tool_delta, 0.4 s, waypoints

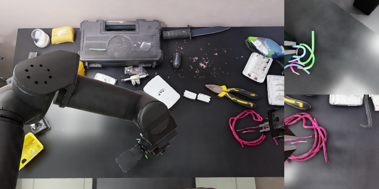R 399 775 116, 0 100 0, 2 0 -100, 11. L 39 844 75, 0 100 0, -60 0 80, 8. Camera 862, 0 96 28, 100 0 0

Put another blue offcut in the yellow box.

R500500500500500500501 L502497504500500500492
